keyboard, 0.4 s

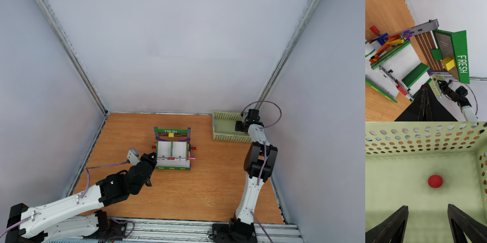R 394 827 629, 3 80 60, 99 6 -13, 49. L -128 633 321, 25 39 88, 40 -87 28, 0. Camera 895, 0 77 63, 100 0 0

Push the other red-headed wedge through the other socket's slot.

R> d2 f9 w2 L> d98 f36 s23 k3 e12 j3
